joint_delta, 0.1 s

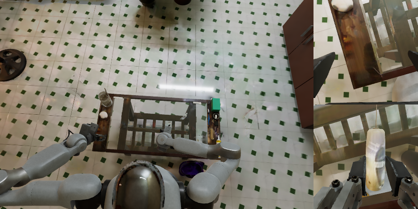R joints -22 54 -59 103 121 4 72, 323 -100 18, 17 -5 -98, -29 -96 0, 26. L joints 19 1 52 -127 -87 28 -24, 332 327 173, 40 -12 -91, -29 -96 -1, 98. Camera 44 -40 1473, 36 0 -93, 3 -100 1

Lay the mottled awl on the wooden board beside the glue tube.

R503498501510503502509487 L500500500500500500500501
